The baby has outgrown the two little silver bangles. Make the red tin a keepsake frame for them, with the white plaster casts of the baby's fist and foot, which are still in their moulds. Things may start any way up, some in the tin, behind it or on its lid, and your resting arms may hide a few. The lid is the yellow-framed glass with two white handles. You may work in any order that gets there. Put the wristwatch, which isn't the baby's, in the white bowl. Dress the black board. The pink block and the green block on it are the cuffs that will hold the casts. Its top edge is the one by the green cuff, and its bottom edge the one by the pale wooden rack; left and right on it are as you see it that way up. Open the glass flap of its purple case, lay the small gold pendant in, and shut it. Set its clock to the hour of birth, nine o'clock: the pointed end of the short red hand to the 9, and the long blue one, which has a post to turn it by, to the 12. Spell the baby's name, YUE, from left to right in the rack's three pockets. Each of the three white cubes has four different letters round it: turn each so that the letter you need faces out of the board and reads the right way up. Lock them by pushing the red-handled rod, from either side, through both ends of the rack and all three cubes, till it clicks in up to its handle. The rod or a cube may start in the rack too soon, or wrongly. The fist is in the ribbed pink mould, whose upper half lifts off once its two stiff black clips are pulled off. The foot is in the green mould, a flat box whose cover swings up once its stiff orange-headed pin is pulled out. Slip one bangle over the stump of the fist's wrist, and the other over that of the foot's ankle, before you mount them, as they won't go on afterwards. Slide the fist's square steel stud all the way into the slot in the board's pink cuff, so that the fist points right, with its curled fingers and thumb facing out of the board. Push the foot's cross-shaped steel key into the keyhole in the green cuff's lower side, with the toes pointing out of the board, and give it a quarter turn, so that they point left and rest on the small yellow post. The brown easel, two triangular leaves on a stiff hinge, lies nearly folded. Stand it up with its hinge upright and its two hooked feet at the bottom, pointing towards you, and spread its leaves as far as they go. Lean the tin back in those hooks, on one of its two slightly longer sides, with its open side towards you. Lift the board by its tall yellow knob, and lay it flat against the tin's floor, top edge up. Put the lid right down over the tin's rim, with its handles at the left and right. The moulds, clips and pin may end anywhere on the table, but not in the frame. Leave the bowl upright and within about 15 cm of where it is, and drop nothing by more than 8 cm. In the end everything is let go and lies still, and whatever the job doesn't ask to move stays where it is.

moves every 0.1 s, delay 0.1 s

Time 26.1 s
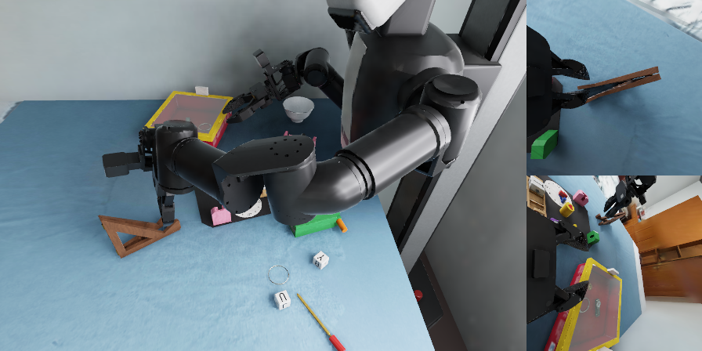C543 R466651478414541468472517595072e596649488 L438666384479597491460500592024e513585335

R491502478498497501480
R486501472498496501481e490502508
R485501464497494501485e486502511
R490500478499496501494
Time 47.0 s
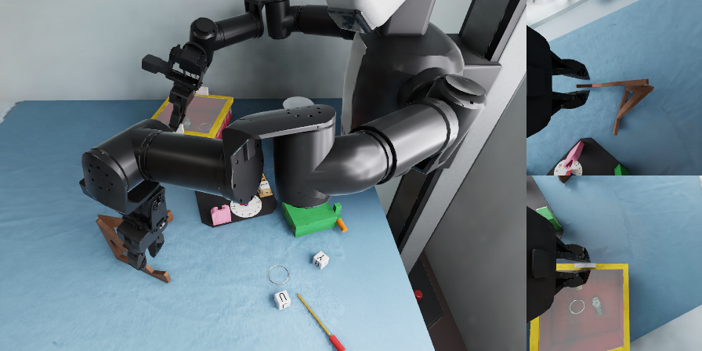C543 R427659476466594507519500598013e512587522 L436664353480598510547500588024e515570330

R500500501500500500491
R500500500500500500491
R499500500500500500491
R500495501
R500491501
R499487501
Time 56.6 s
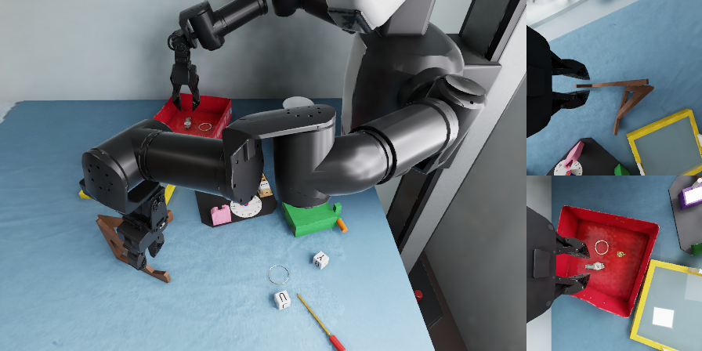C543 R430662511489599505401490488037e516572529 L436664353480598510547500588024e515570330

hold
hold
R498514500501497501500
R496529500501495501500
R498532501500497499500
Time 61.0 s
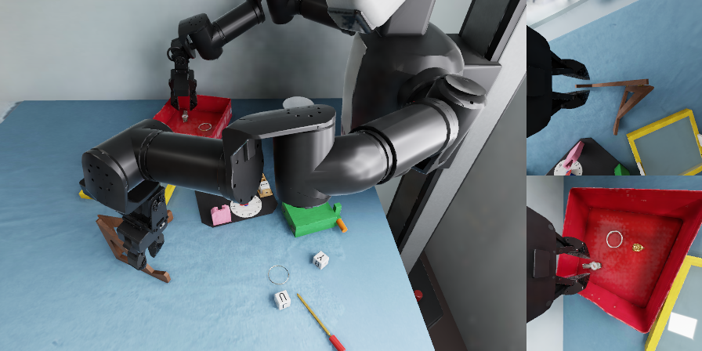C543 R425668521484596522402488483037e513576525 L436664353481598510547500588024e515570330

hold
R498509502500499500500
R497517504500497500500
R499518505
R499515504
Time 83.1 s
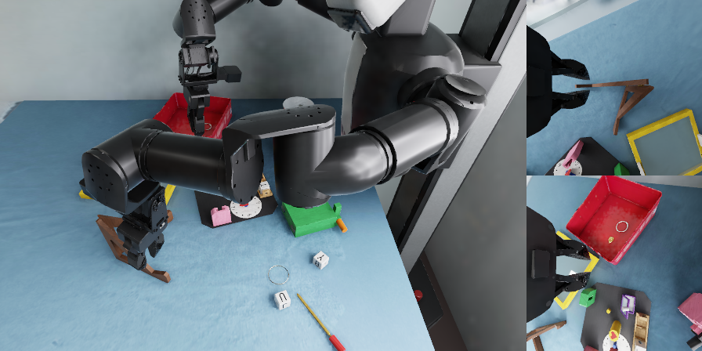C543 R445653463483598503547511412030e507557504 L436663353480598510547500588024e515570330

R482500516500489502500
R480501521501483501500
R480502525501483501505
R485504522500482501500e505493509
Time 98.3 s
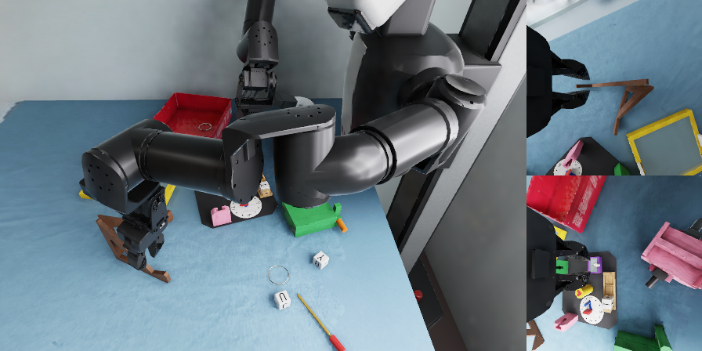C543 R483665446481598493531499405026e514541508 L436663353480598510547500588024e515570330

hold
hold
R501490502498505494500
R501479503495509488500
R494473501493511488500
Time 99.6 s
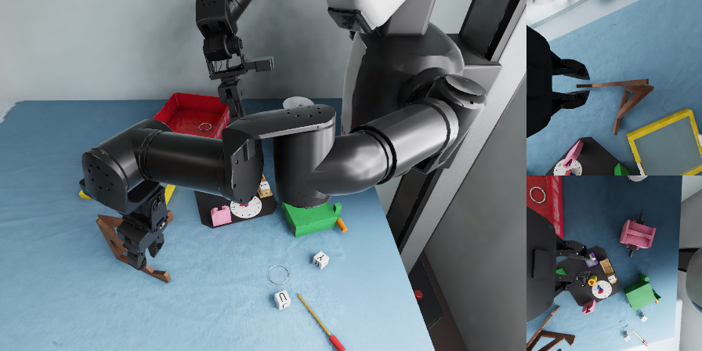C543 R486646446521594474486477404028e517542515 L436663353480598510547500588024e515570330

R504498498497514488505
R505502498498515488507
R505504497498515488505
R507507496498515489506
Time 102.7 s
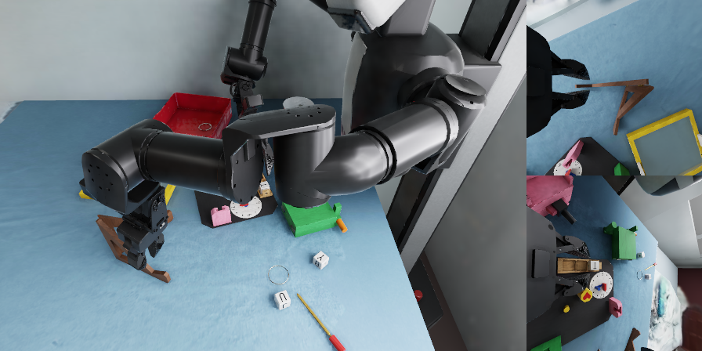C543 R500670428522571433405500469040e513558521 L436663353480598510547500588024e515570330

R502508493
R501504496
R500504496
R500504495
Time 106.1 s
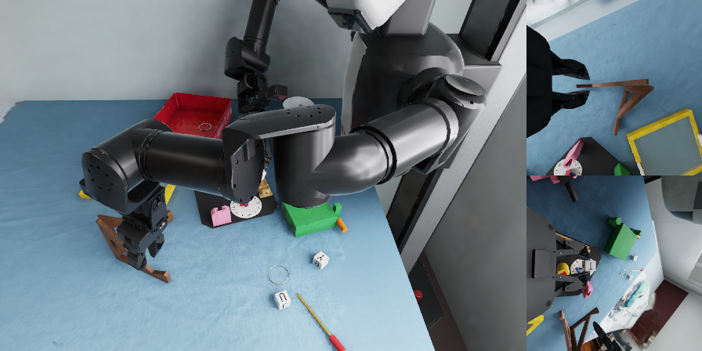C543 R498656419509561422427451453028e516556524 L436663353480598510547500588024e515570330

R500498499
hold
hold
hold
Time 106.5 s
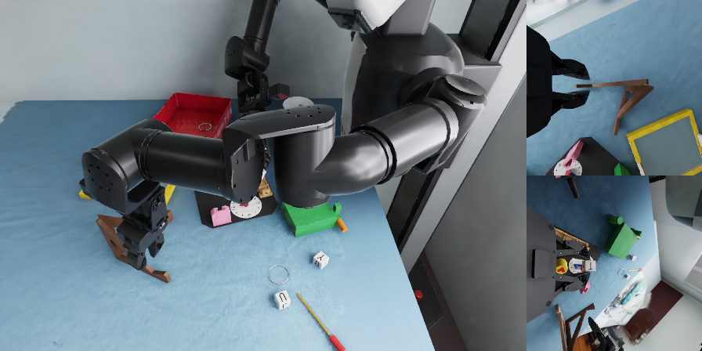C543 R498655419508560420430447453028e516556525 L436663353480598510547500588024e516570330

hold
L504501504502500500500e503501495
L516502516507502498500e508502487
L531501530514504496500e514503478
L544498541519506495500e521505471
L552492544520506494500e526506468
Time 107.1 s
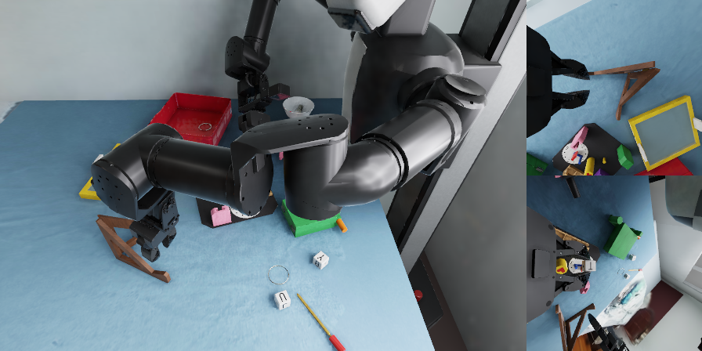C543 R498655419508560420429447453028e516556525 L444663362484596524550486586024e520570324

L556485545520506494500e527506469
L552480541519506495500e527505472
L543481531515505497500e524504478
L528487519509503498500e516502486
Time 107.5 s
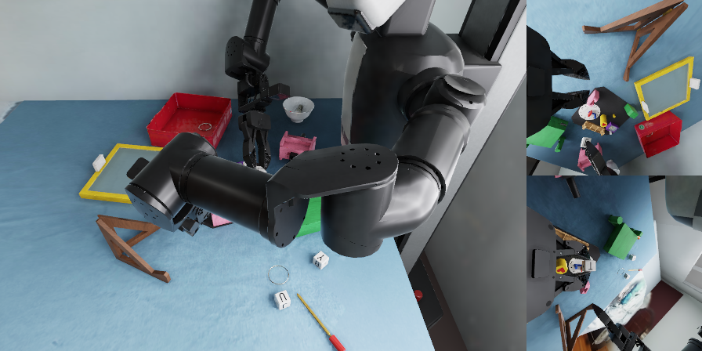C543 R498655419508560420429447453028e516556525 L465657379494586550554460574024e530572313

L512495508504501499500e507501494
L503499502
hold
hold
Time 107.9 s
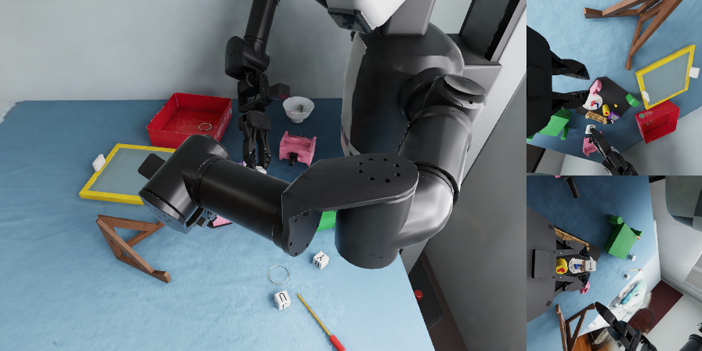C543 R498655419508560420429447453028e516556525 L470655382496583555555456571024e533573310

hold
L509502511505501498500e502504498
L529506535517502493500e508515493
L553505556530503488500e516525488
L564497559536502486500e523529485
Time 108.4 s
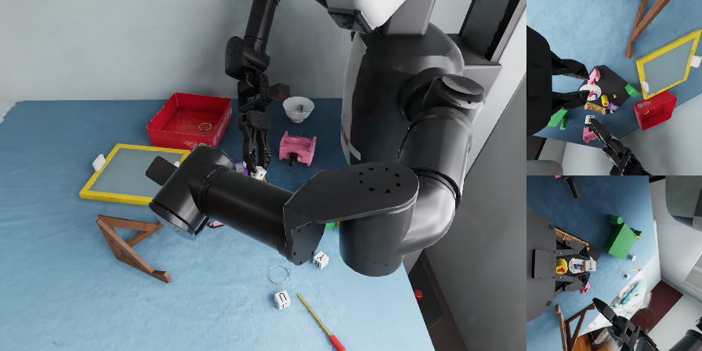C543 R498655419508560420429447453028e516556525 L477655393502572570554441560024e536576308

L559488546533500487500e524525486
L540488526522500491500e518516491
L517496509509500496500e508507496
L503500502
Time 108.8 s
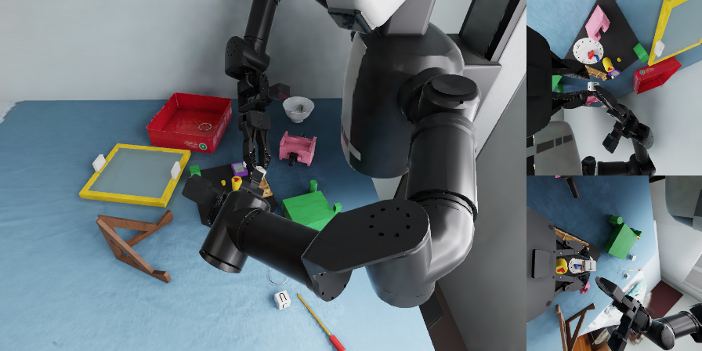C543 R498655419508560420429447453028e516556525 L496651409510539591544416531024e543585304

hold
hold
hold
L501501504500500500520
L502502508500500500520
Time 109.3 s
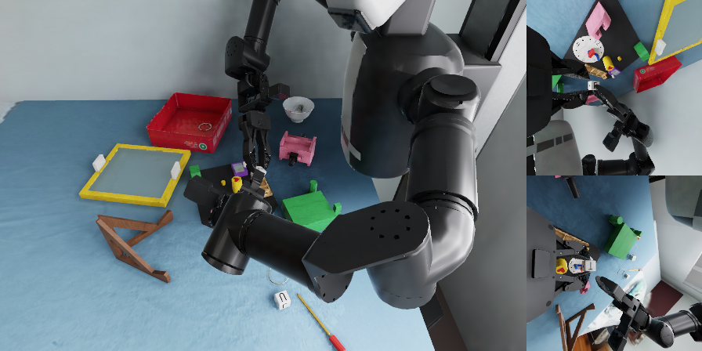C543 R498655419508560420429447453028e516556525 L496651409510538592544415530027e543585304

L503503510500500500515
L503502507500501500505
L503502506
L502503507
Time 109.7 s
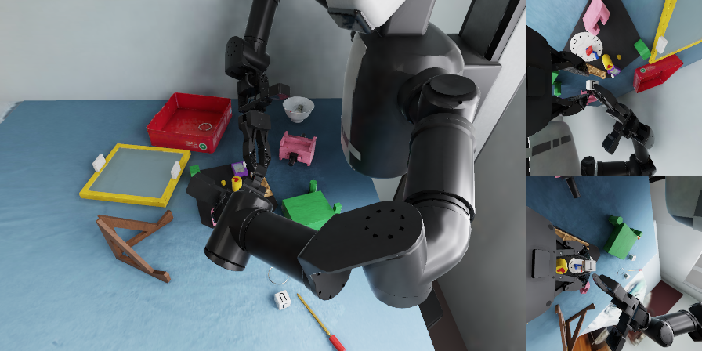C543 R498655419508560420429447453028e516556525 L497651412510538592544415530044e542586305

L502503507
L503502506
L502503506
L502503506
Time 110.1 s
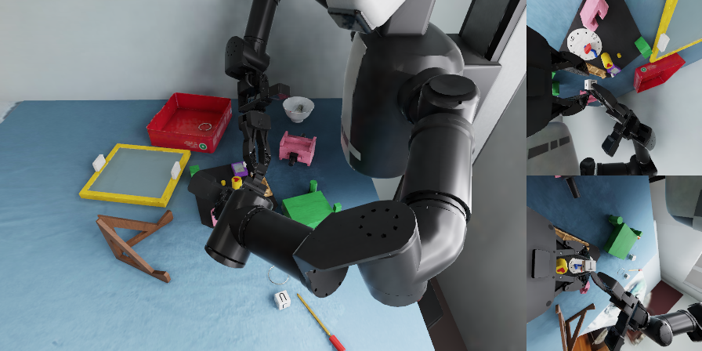C543 R498655419508560420429447453028e516556525 L497652415510538592544415530044e541586305

L502502505
L501502504
L501502504
L501502503
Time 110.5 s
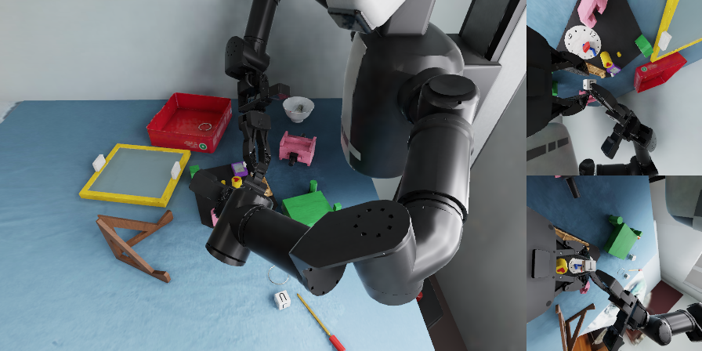C543 R498655419508560420429447453028e516556525 L498653416511538592544415530044e540587306

L501502503
L501502503
L501501503
L501501503
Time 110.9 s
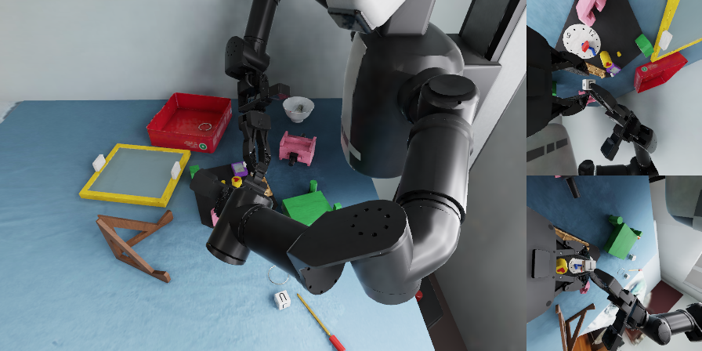C543 R498655419508560420429447453028e516556525 L498654417511538592544415530044e540587306

L501502503
L502502503
L502502503
L501501503
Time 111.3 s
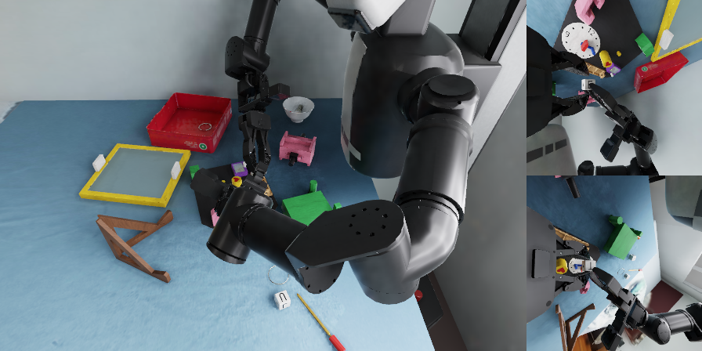C543 R498655419508560420429447453028e516556525 L498654418511538592544415530044e539588307

L501501503
L501501502
L501501502
L501502502
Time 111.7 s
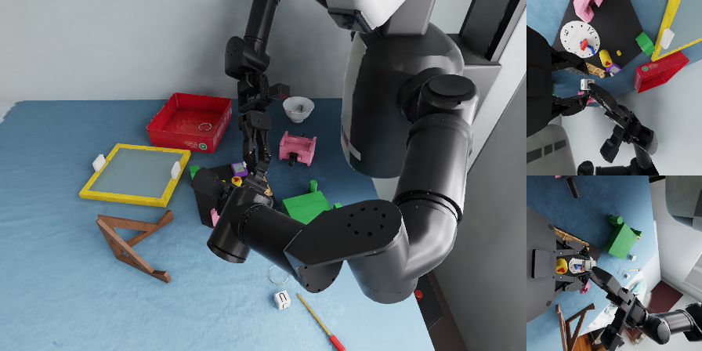C543 R498655419508560420429447453028e516556525 L498654419511538592544415530044e539588307

L501502503
L501501502
L501501501500500500460
L501501500500500500460
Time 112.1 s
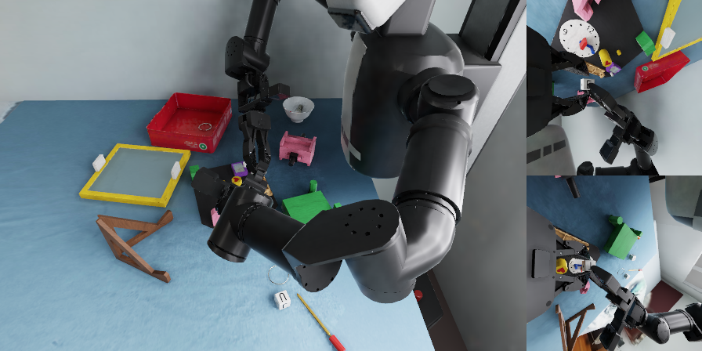C543 R498655419508560420429447453028e516556525 L498654420511538592544415530039e539588307

L501501500500500500466
L501499501500500499474
L501499501500500499474
L501500501500500499474
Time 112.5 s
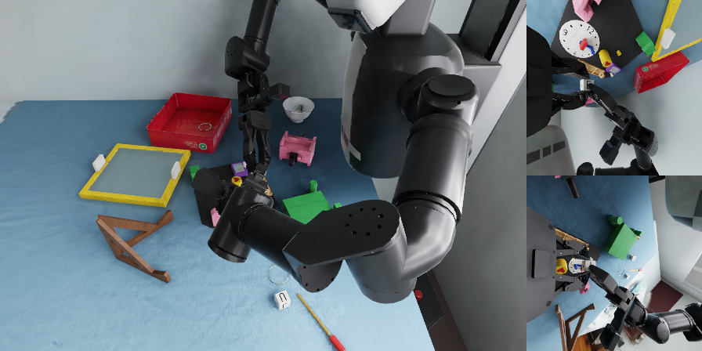C543 R498655419508560420429447453028e516556525 L498655420510538592544415530027e539588307

hold
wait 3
R499500500500500500517
R499500500500500500517
R500500499500500500515
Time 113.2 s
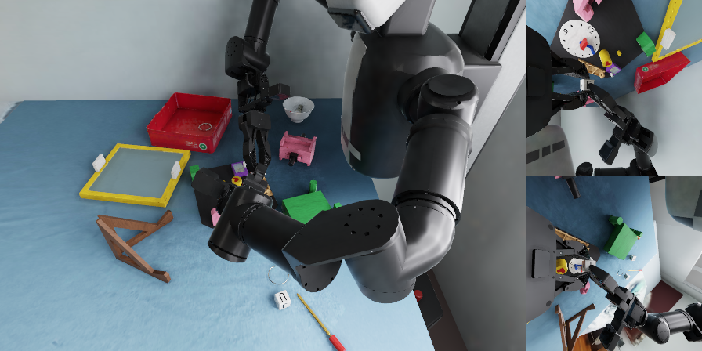C543 R498655419508560420429447453028e516556525 L498655420510538592543415530027e539588307

R501500499500499500507
hold
hold
R503500500
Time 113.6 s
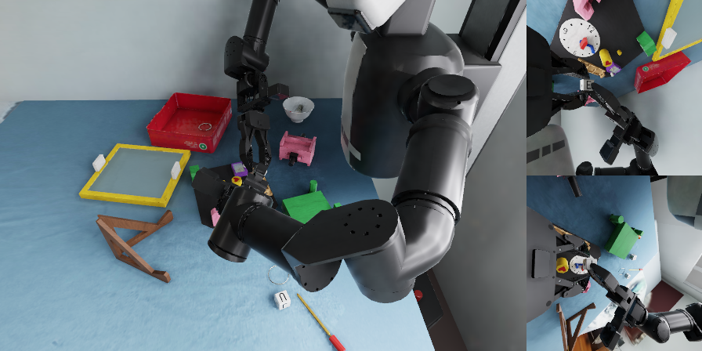C543 R497655419508560420430447453044e517556525 L498655420511538592543415530027e538588307

R503500500
R501492511
R500483522
R493487525504503498500
R491494522507504496500
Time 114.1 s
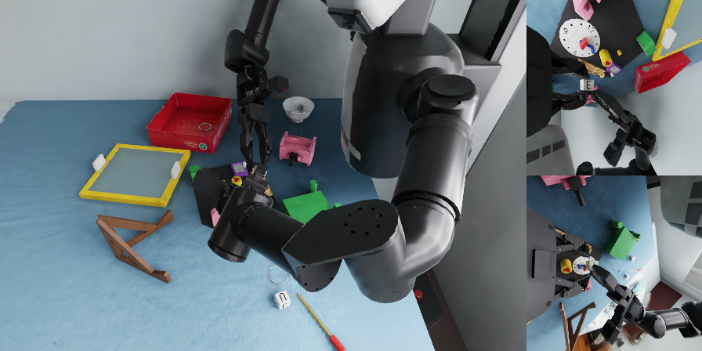C543 R497652424509561421429448452044e520554528 L498655420511538592543415530027e539588307

R489502519511505494500
R486509518514507493500
R487511519515508493500
R488513522514508493500
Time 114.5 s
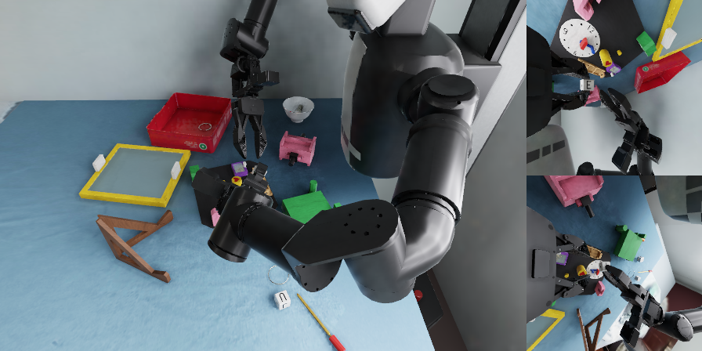C543 R492653432508573432421463452044e522547527 L498655420511538592543415530027e539588307

R491514527513509492500
R490516531513510492500
R494509520508505495500
R495508521507505496500
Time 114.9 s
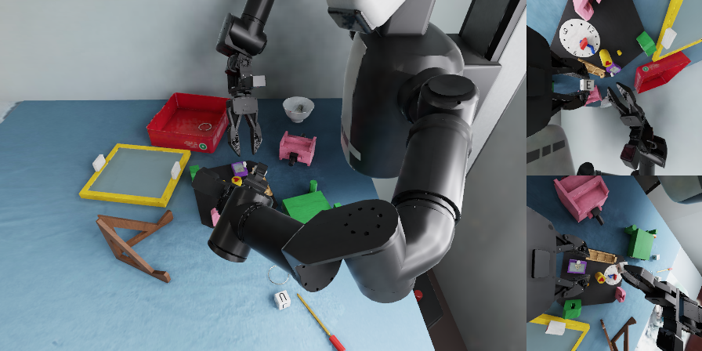C543 R488659442509583445412481457044e521543524 L498655420511538592543415530027e539588307

R495510527508507495500e503501505
R494511528508507495500e503503506
R495507521506505496500
R497505517505504497500
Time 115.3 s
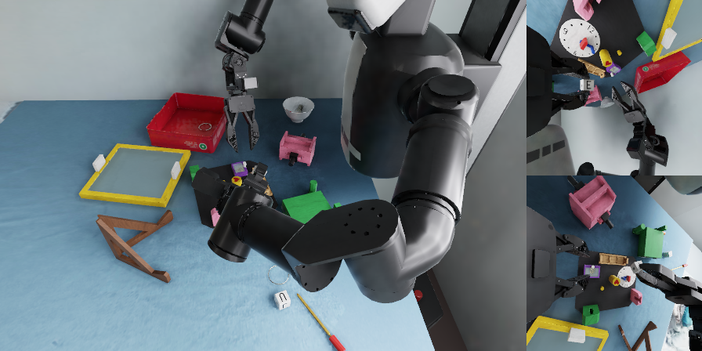C543 R486663452510588453408491463044e522543524 L498655420511538592543415530028e539588307

R498504515504503497500
R498503513504502498500e502504505
R497503511503502498500e502505507
R499502506501502498500
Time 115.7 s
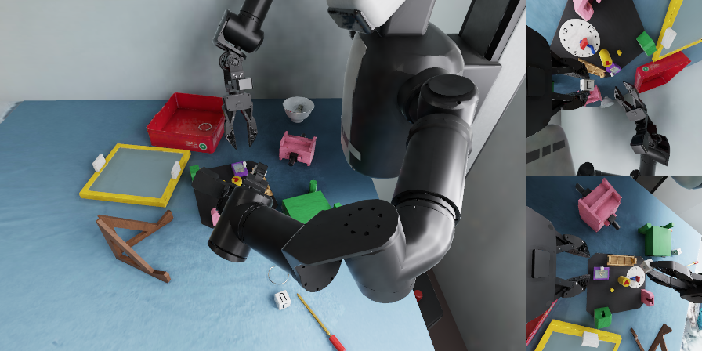C543 R484664458511590458406496466044e522543525 L498655420511538592543415530028e539588307

R499502506502502499500
R500502506
R500502506502501499500
R500502506
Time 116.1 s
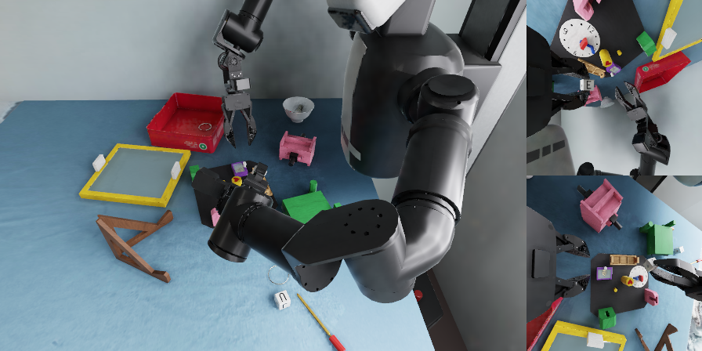C543 R484665460512591460405498468044e523544526 L498655420511538592543415530028e539588307

R499501505501501499500e501505505
R500501503e502505506
hold
hold
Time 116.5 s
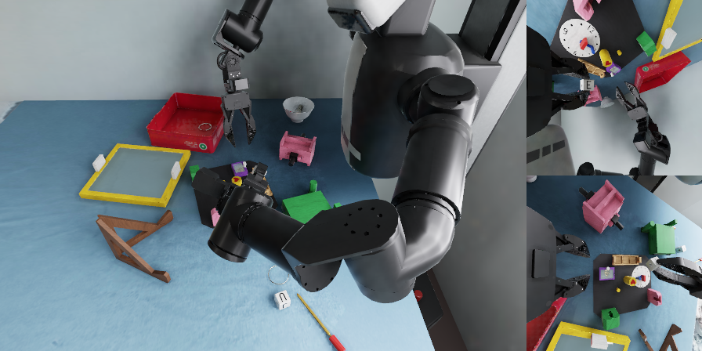C543 R483665462512591461405499469044e523545527 L498655420511538592543415530028e539588307

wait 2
L500503504497502507490
L499506509494504514490
L500504513494505516490
L500504514494505515490
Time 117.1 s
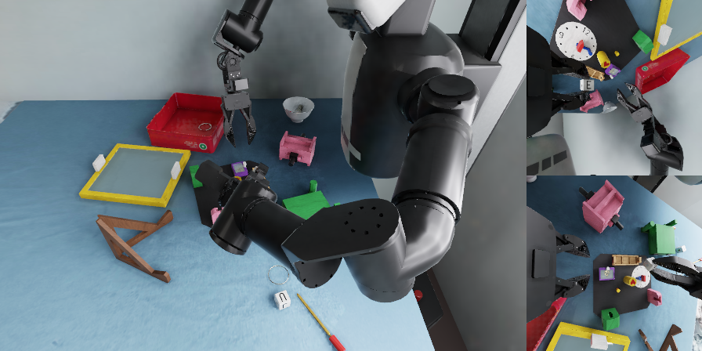C543 R484665462512591461405500469044e523545527 L498657422508545589555423534028e538588307

L500505514493504515490
L500505515493504516490
L501504515494505515490
L501504514494505514490
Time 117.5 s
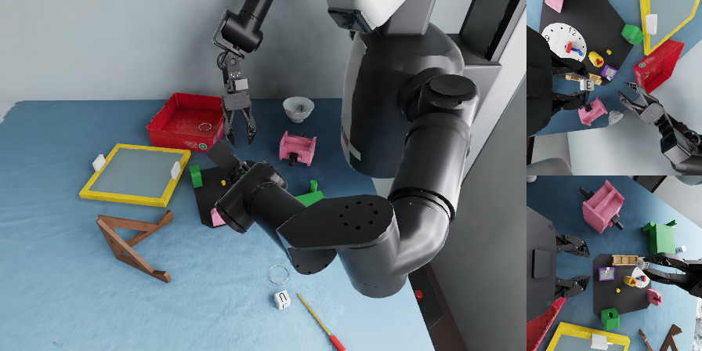C543 R484665462512591461405500469044e523545527 L497660427502556583572442537028e536587309

L501502509497503509490
L501501509497503508490
L499504508495503510490
L501503510496504510490
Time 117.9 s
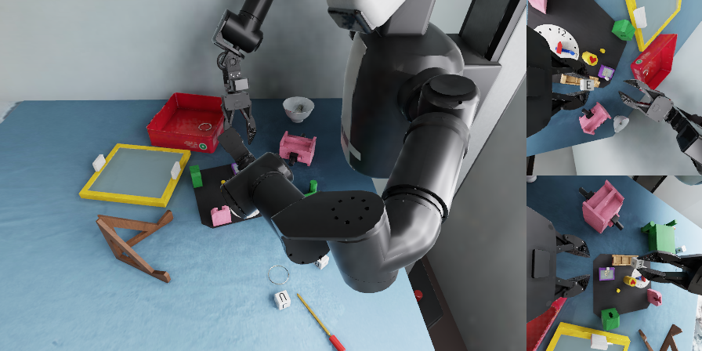C543 R484665462512591461405500469044e523545527 L497662430497562579582457538028e534587310

L501503508496503509490
L501503508496502508490
L502503508497503508490
L502503507497503507490
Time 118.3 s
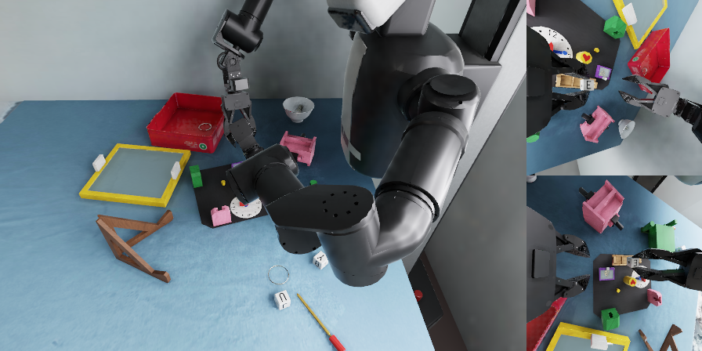C543 R484665462512591461405500469044e523545527 L496663433491566575588470537028e531587312

L501503506497502506490
L501503505497502506490
L501503505497502505490
L501502505498502504490
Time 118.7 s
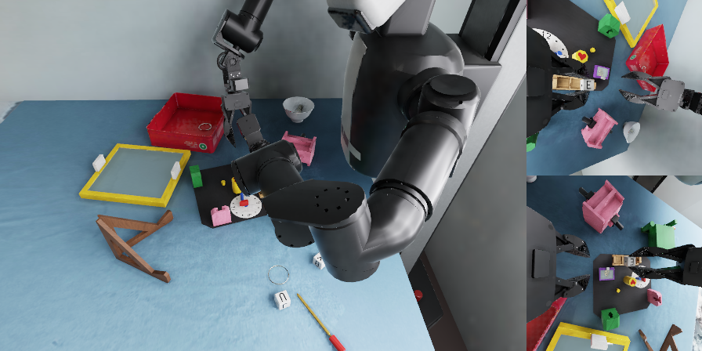C543 R484665462512591461405500469044e523545527 L496664435487568572592480535028e529588314

L501502504498502504490
L501502503498501504490
L501502503499501503490
L501502503499501503490
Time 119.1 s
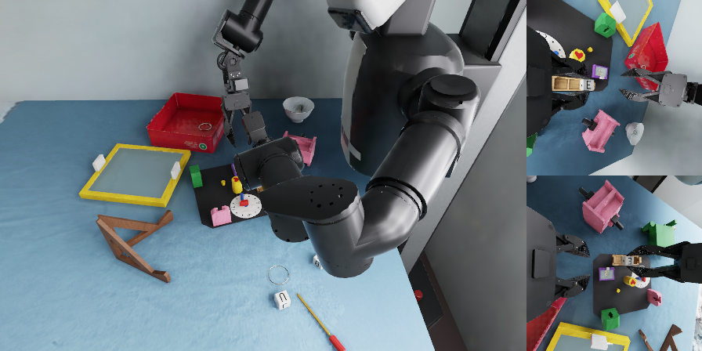C543 R484665462512591461405500469044e523545527 L496665436484569571593486534028e528588316

L501502503499501503490
L502502503499501502490
L501502503498501502490
L501502503498501503490
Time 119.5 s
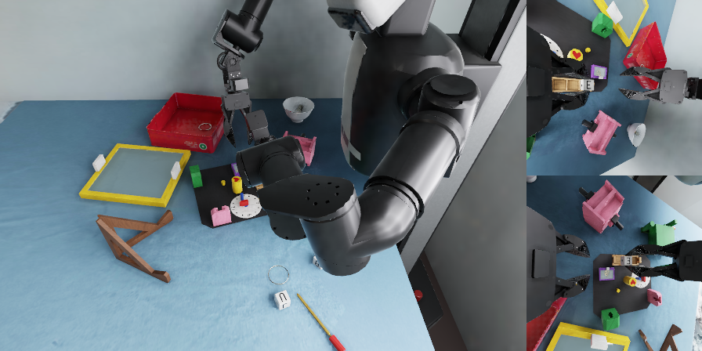C543 R484665462512591461405500469044e523545527 L496666437482569570594491533028e527588317

L501501503499501503490
L501502502499501503490
L501502503499501503490
L502502503498501502490
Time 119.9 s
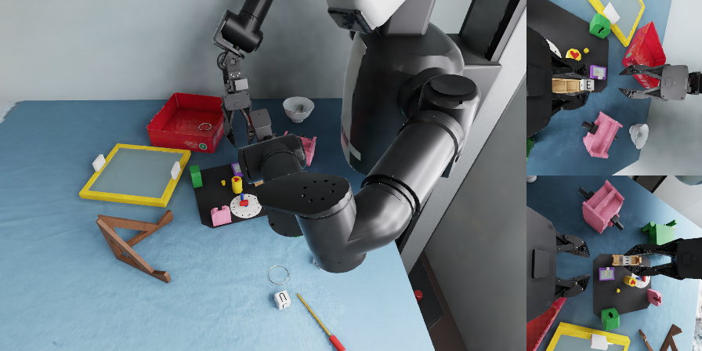C543 R484665462512591461405500469044e523545527 L496666438480570569595496532028e526588318

L502503502498501502490
L501502503499501502490
L500501502
hold
